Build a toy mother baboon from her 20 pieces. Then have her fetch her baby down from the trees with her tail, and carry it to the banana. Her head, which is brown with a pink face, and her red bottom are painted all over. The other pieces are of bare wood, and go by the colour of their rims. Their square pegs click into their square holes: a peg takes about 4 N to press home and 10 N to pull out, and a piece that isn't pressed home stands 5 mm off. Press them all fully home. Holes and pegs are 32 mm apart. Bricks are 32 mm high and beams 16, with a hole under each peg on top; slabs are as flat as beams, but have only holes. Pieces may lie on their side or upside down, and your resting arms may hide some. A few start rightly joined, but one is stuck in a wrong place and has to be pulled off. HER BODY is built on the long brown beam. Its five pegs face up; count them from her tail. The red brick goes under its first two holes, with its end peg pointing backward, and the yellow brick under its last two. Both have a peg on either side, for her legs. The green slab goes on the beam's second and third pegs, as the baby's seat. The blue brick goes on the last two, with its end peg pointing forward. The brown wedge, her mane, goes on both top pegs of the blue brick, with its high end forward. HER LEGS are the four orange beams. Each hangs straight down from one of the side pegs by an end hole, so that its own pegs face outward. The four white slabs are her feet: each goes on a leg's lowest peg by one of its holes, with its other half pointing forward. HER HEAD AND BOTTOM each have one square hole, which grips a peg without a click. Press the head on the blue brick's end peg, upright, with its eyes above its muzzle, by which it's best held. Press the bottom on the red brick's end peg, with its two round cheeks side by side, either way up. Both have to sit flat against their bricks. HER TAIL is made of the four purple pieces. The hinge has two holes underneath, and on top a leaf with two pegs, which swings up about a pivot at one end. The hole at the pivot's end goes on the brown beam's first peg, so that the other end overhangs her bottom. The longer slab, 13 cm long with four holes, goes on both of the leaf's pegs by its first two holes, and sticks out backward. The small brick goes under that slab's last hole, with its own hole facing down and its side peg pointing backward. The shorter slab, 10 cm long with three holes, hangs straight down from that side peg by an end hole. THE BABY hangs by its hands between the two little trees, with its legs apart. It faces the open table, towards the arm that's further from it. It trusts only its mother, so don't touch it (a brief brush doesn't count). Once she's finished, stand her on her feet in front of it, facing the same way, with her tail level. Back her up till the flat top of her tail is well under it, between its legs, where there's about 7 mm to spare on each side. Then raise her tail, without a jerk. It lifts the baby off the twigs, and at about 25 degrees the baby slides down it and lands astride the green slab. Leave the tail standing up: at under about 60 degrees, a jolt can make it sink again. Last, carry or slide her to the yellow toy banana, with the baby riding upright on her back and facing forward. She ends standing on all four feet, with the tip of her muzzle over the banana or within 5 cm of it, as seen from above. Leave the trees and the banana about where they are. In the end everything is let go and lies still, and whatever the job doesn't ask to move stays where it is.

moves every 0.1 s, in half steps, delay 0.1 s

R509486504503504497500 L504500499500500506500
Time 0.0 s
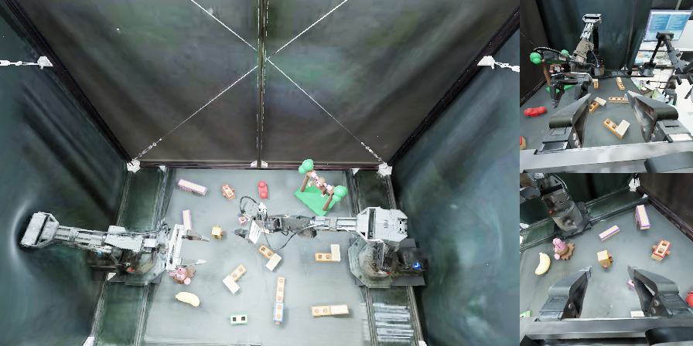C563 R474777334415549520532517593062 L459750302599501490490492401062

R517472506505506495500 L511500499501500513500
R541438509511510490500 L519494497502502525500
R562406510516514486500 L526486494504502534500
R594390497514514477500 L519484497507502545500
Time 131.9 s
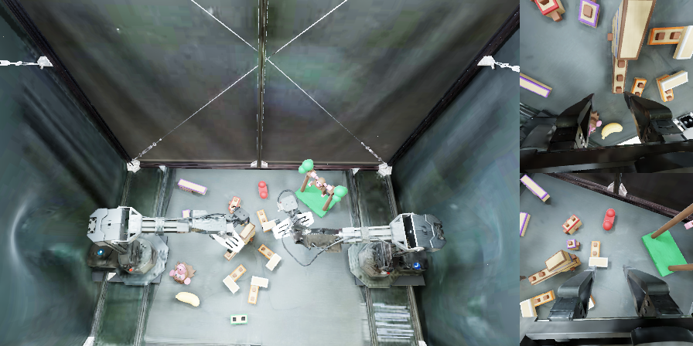C563 R520775341474575561592502538045 L470792315503600500577498436051

R499510498 L522522479
R499506498 L515514489
L510506494
L507504496
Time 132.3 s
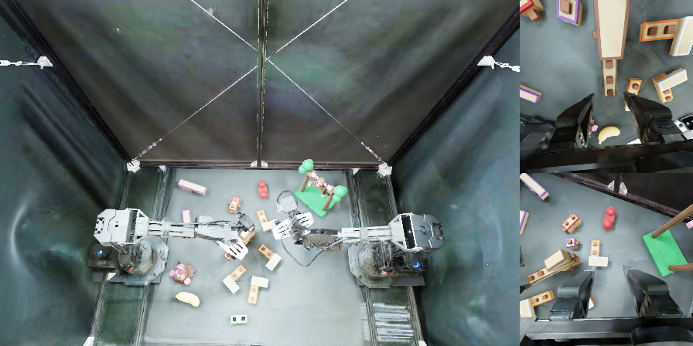C563 R520776341474575561592501538045 L473795313504600500576497435051

L505504495
L503502495
L505502495
L505502495
L503500497
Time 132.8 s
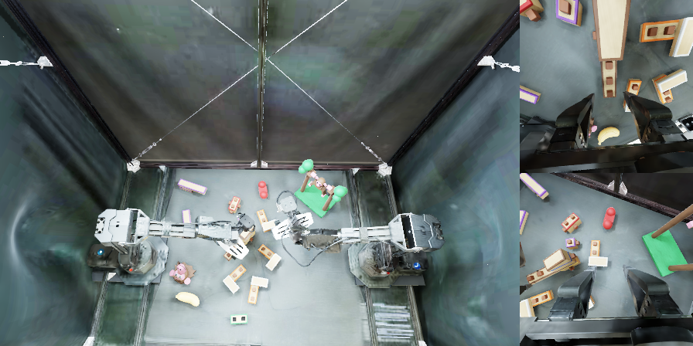C563 R520776341474575561592501538045 L473796313504600500576497435051

L505498497
L504498499
hold
hold
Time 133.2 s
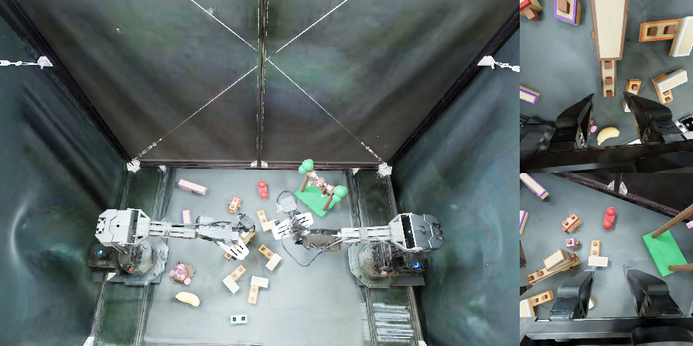C563 R520776341474575561592501538045 L473796313504600500576497435051

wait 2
L500518500
L501538498
L498550499
L492554498
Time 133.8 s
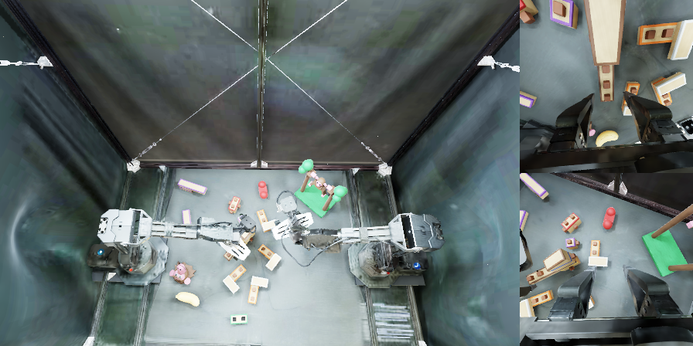C563 R520776341474575561592500538045 L475801313506600500576496435051

L488542499
L488530499
L488518499
L488512499
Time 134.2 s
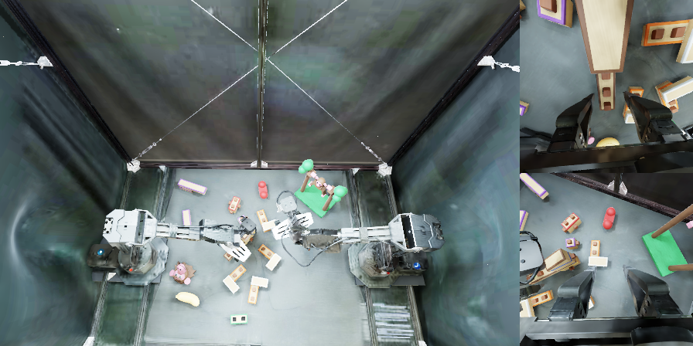C563 R520776341474575561592500538045 L475804313506600500576496435051

L488508499
L488508499
L488508499
L488508499
L492506500
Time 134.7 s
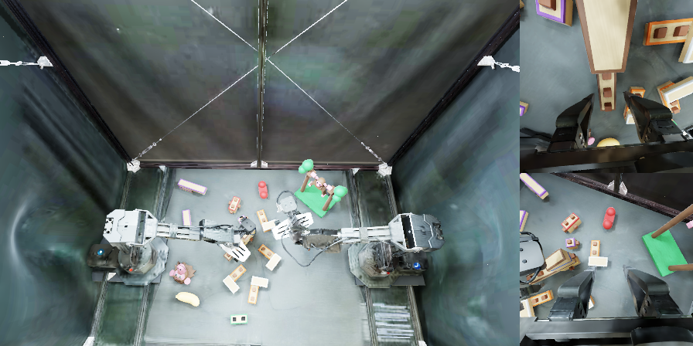C563 R520776341474575561592500538045 L474805313505600500576497435051

L494504498
hold
hold
hold
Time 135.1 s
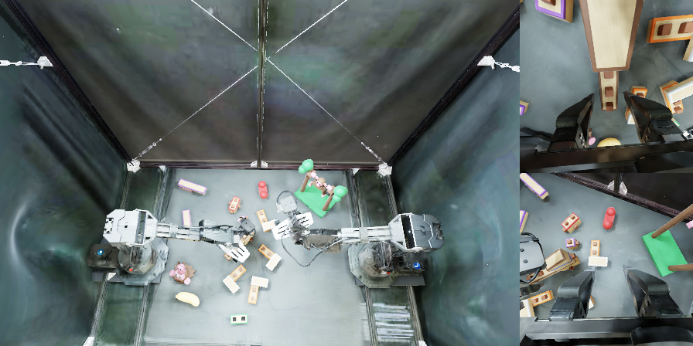C563 R520776341474575561592500538045 L473805312504600500576497435051

hold
L502498501500500500460
L502498501500500500460
L500500500500500500463
L500500500500500500470
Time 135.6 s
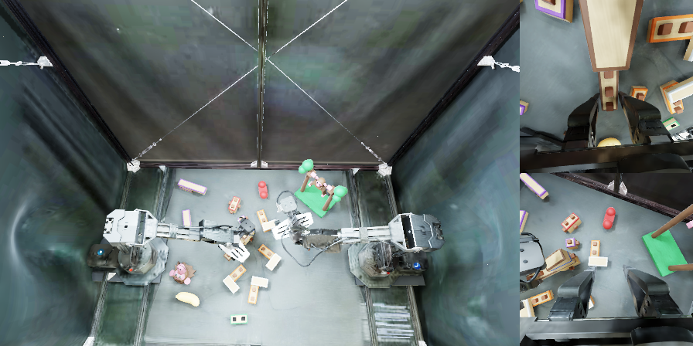C563 R520776341474575561592500538045 L473805312504600500576497435030

L500500500500500500470
L500500500500500500470
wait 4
L500494500
L500490500
L502468501
L504448501
L511412505
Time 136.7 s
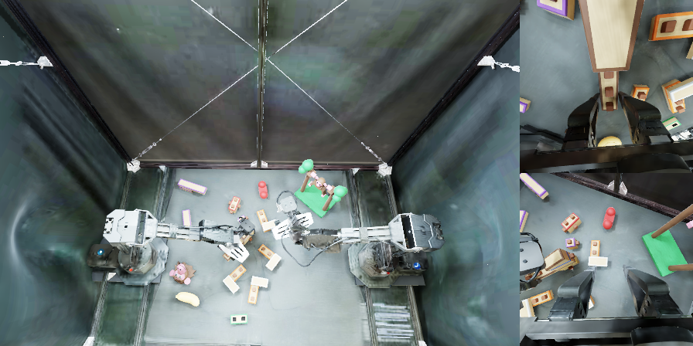C563 R520776341474575561592500538045 L472802312501600500576500435030

L518384509500500492490
L522386535500494492490
L524398558500488492490
L525436602500480494490
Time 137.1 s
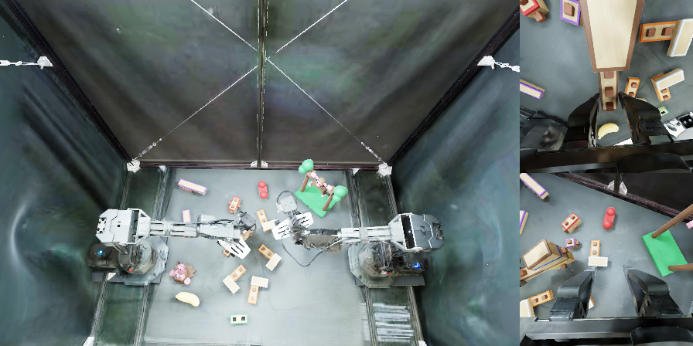C563 R520776341474575561592500538045 L474788318501600500579499438030

L526464631502476492490
L518496653502472494490
L512512662501470496490
L502524658501472496490
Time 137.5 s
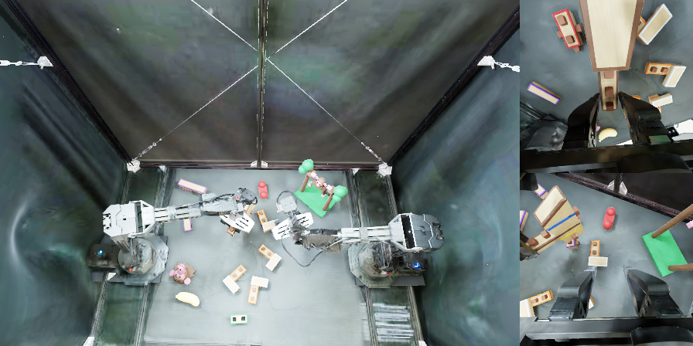C563 R520776341474575561592500538045 L476787340502600500587498451030

L494528651503474495490
L491534622503480495490
L491536597503486495490
L497534559503492497490
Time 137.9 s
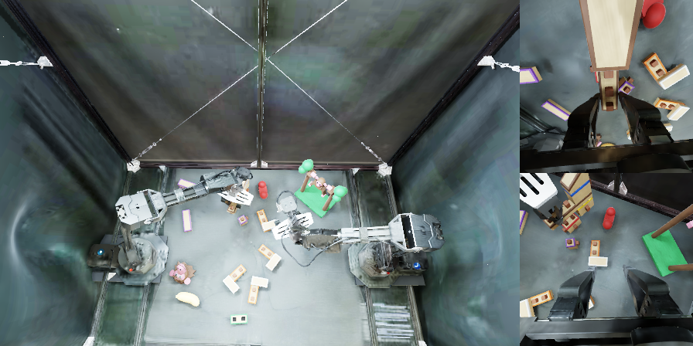C563 R520776341474575561592500538045 L474796361502600501593498464030

L504530534
L506518518
L506510510
L500502508
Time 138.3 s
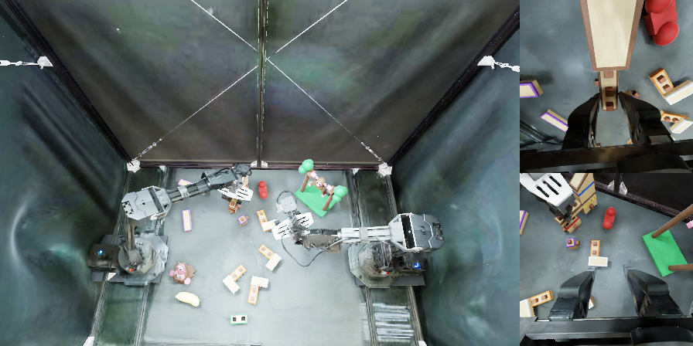C563 R520776341474575561592500538045 L474800365503600502594498466030

L498498506
L498496506
L498496506
L498496506
L498496506
L498496506
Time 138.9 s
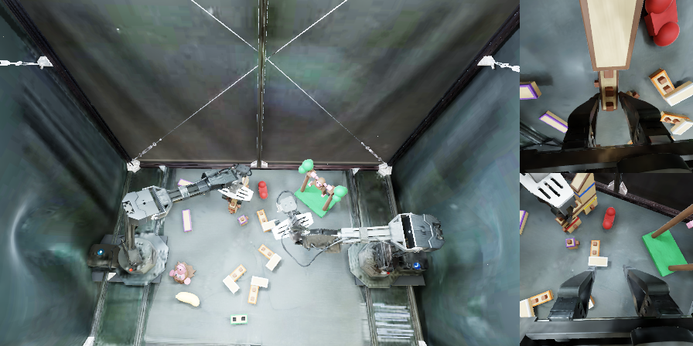C563 R520776341474575561592500538045 L474801365503600502594498465030

L497496505
L499496504
L500496500
L502496501
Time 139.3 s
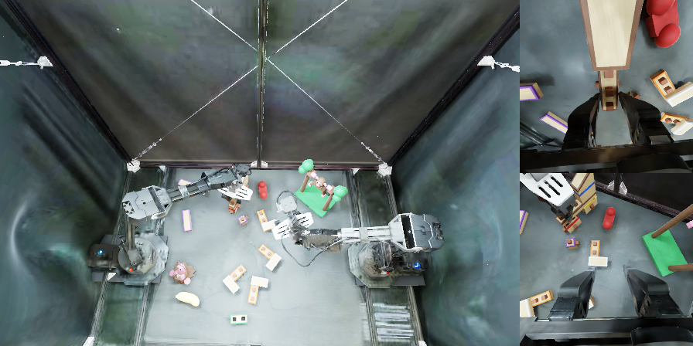C563 R520776341474575561592500538045 L474801366503600502594498465030

L502494501
L502494501
L502496499
L502496501
L502496501
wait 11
L499500502
L499502502502500499490
L500504500
L498506499
L497510497
L495512497
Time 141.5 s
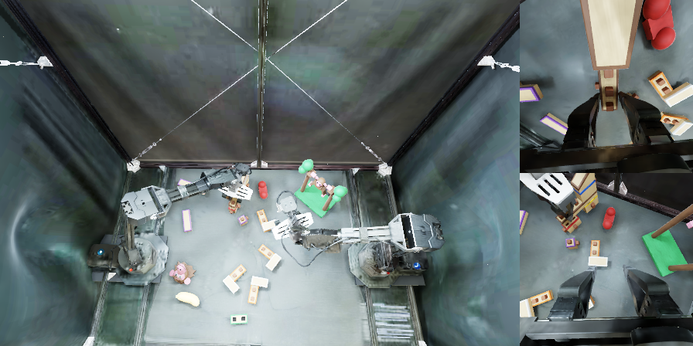C563 R520776341474575561592500538045 L475800366505600503594496465030

L495514497
L495514497
L495516495
L493518494
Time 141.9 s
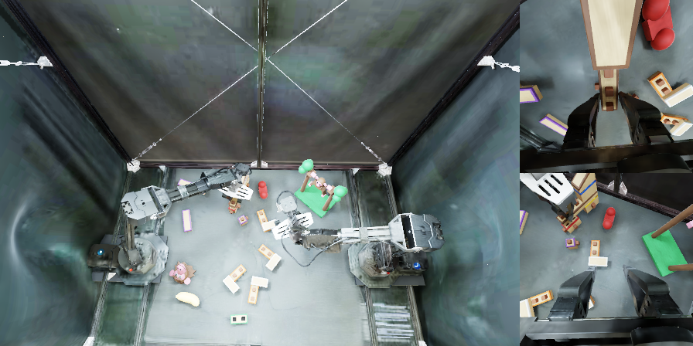C563 R520776341474575561592500538045 L475800366506600504594496465030

L493518494
L493518494
L493518494
L493518494
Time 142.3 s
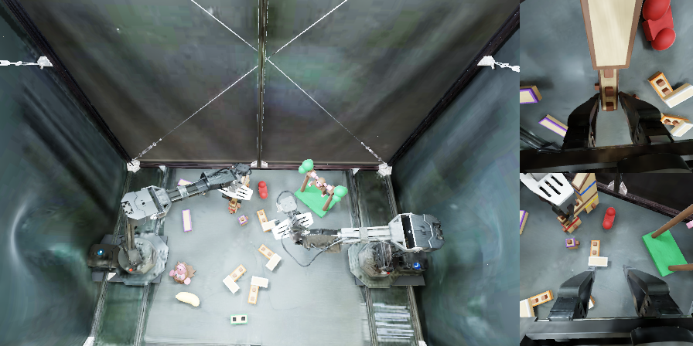C563 R520776341474575561592500538045 L475801366506600504594496465030

L493516494
L493516494
L493516494
L493516494
L495512497
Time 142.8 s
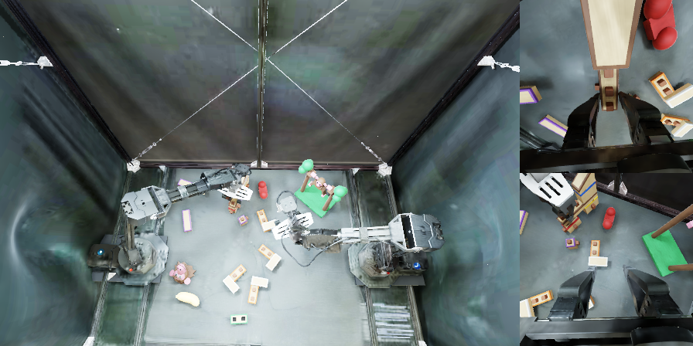C563 R520776341474575561592500538045 L474802366505600504594496465030

L497510497
L499510498
L499508498
L501506498
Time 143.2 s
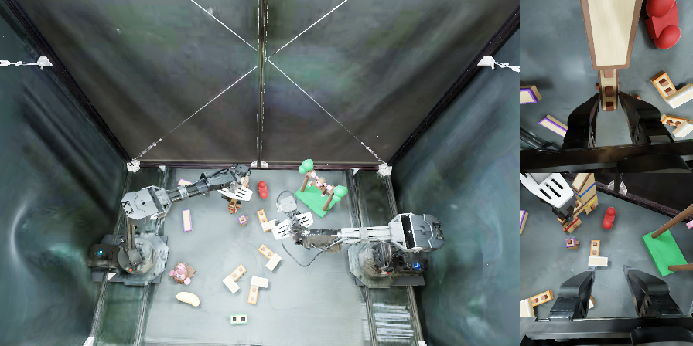C563 R520776341474575561592500538045 L474802366505600503594497465030

L500504500
hold
hold
hold
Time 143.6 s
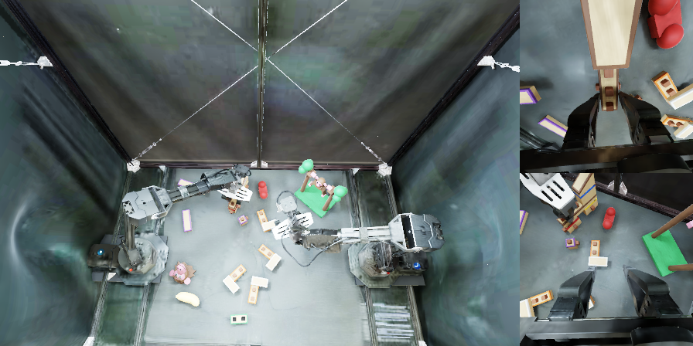C563 R520776341474575561592500538045 L474803366504600503594497465030

hold
L500502500
L500506500
L498510499
L495518497498500501490
L493518496
L491520494497500505490
L491522494
